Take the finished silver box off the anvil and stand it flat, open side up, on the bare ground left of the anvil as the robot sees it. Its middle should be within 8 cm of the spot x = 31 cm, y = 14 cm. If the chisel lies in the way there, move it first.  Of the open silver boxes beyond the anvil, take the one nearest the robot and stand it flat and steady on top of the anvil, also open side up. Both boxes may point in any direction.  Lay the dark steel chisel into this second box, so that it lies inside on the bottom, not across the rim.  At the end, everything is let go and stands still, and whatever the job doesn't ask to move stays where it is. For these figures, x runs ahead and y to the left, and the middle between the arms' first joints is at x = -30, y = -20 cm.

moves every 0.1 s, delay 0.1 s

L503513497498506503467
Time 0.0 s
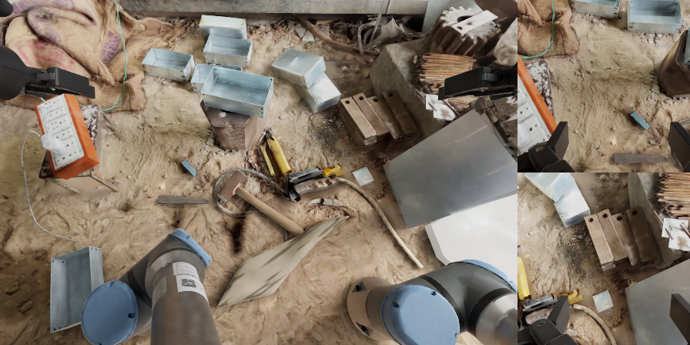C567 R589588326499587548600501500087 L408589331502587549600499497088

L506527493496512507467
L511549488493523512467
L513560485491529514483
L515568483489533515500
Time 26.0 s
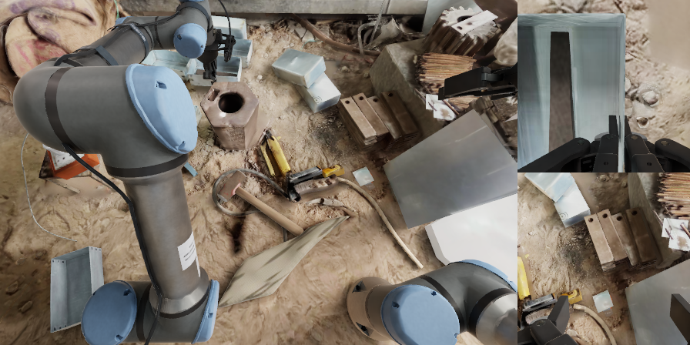C567 R589588326499587548600501500087 L452673418500600500493500400004

L500461500
L500451500
L502442495
L503441491
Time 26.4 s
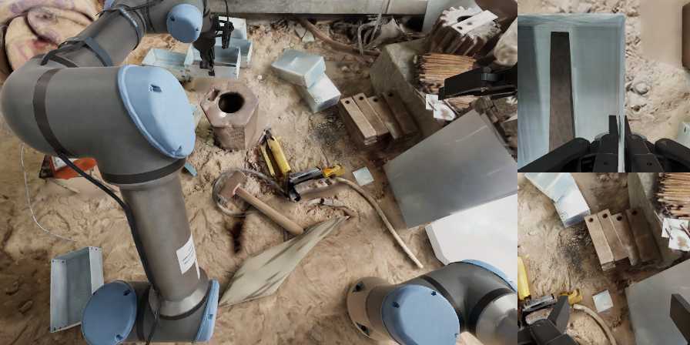C567 R589588326499587548600501500087 L452657418500600500493500400004

L507443481
L509445475
L513454462
L515462455
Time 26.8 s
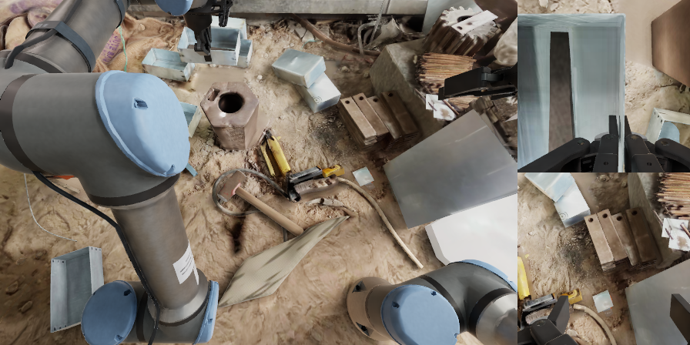C567 R589588326499587548600501500087 L455639411500600500493500400004

L518475447
L519482445
L520493442
L520496442
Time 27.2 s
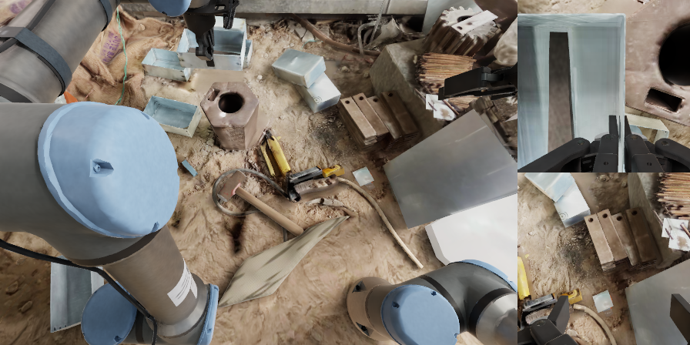C567 R589588326499587548600501500087 L462630390500600500493500400004

L520501442
L520501442
L519502446
L517502450
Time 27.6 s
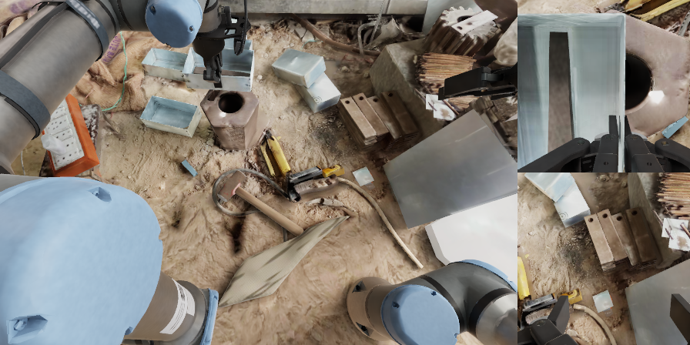C567 R589588326499587548600501500087 L468630372500600500493500400004

L513502464
L510502473
L505501488
L502501494
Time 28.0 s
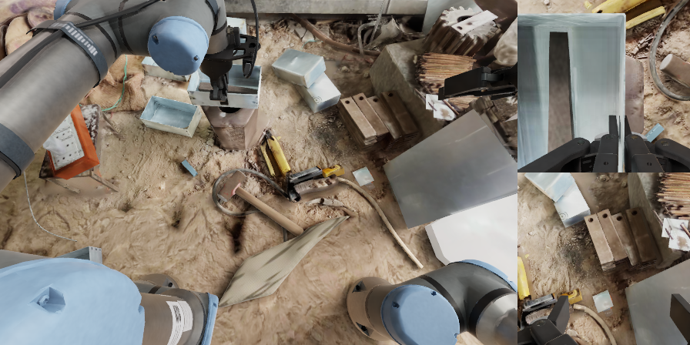C567 R589588326499587548600501500087 L473630359500600500493500400004

hold
hold
L500509500
L500518500
L500523500
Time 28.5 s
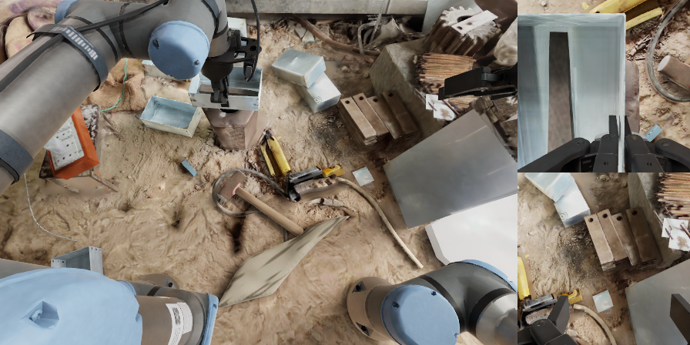C567 R589588326499587548600501500087 L473632358500600500493500400004

L500521500
L500517500
L500514500
L500509501
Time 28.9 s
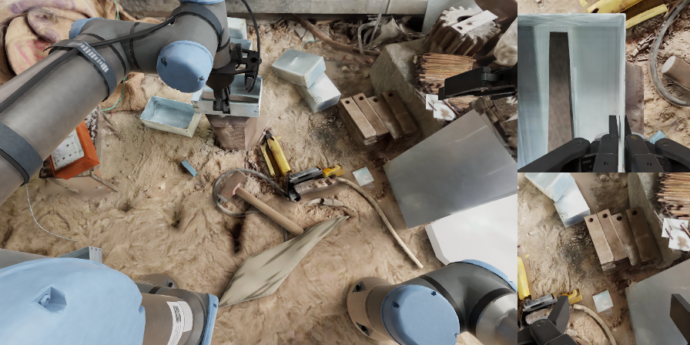C567 R589588326499587548600501500087 L473638358500600500493500400004

L500505501
hold
hold
hold
L500501500500500500526
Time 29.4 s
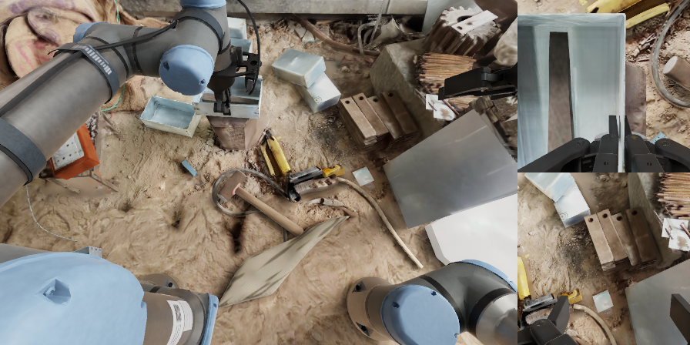C567 R589588326499587548600501500087 L473640358500600500493500400004

L500500500500500500526
L500500500500500500526
L500500499500500500515
hold
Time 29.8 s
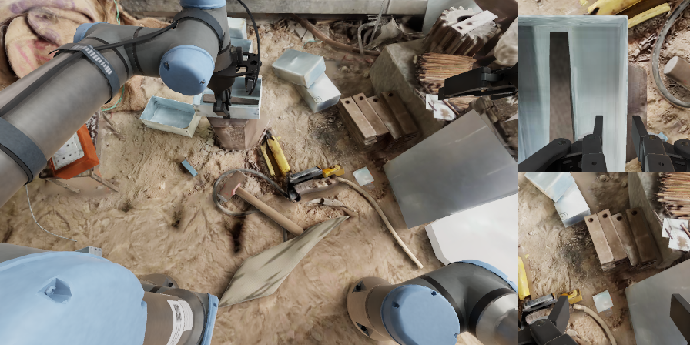C567 R589588326499587548600501500087 L473640358500600500493500400029

hold
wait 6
L500489500
L500479500
L500458501
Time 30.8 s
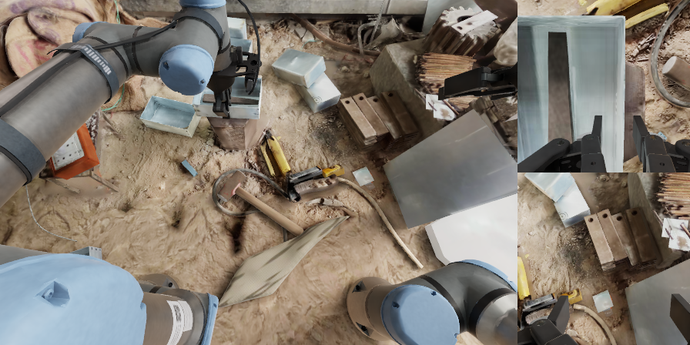C567 R589588326499587548600501500087 L473638358500600500493500400030

L500447500
L500439501
L500441500
L500454501
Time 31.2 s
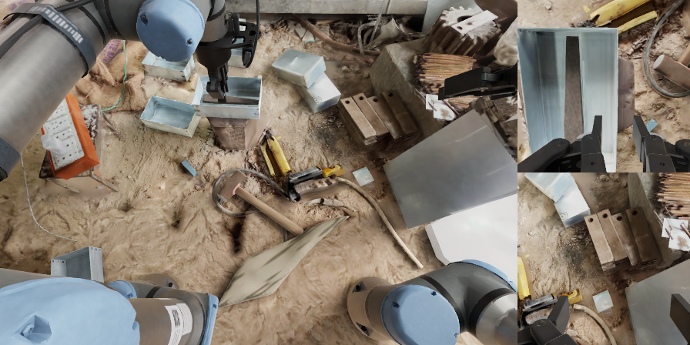C567 R589588326499587548600501500087 L473620358500600500493500400030

L500466501
L500485501
L500493501
hold
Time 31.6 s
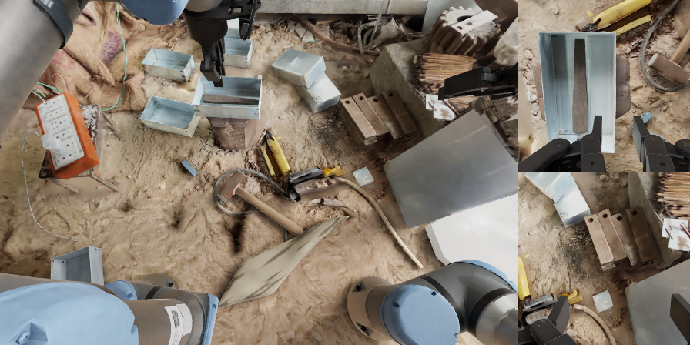C567 R589588326499587548600501500087 L473609358501600500493500400030

hold
hold
hold
hold
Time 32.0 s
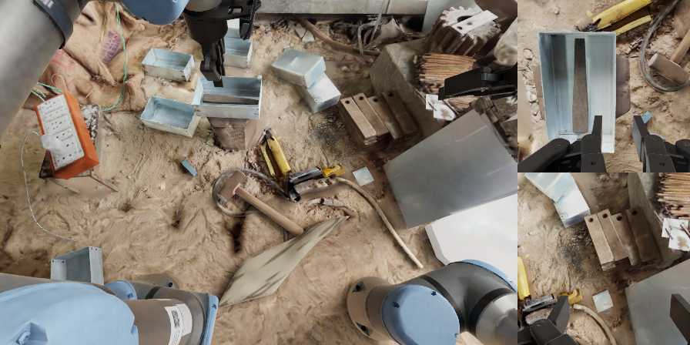C567 R589588326499587548600501500087 L473609358501600500493500400030

hold
hold
hold
hold
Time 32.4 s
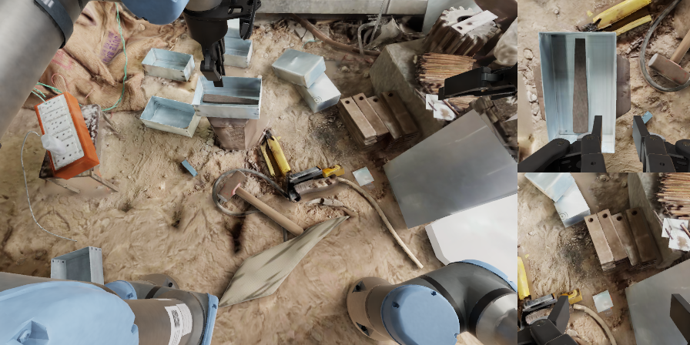C567 R589588326499587548600501500087 L473609358500600500493500400030

hold
hold
hold
hold
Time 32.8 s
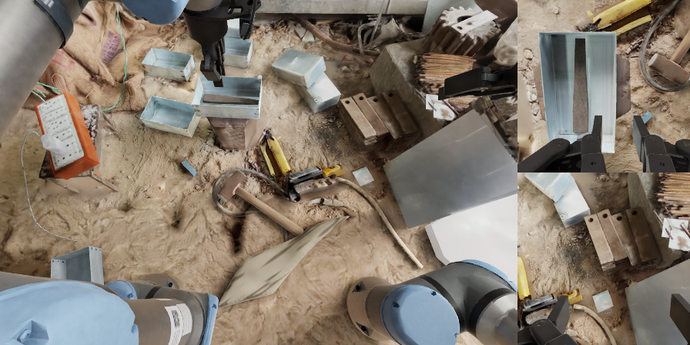C567 R589588326499587548600501500087 L473609358500600500493500400030

done
